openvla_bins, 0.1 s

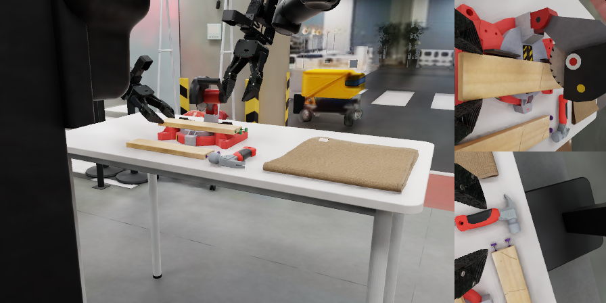R 23 -142 1162, -31 95 -2, -71 -22 67, 58. L -199 -101 1436, 72 66 -21, -46 24 -85, 61. Camera 349, 0 -96 -27

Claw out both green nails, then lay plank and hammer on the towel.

130 135 128 129 123 125 161 128 128 128 128 128 128 55
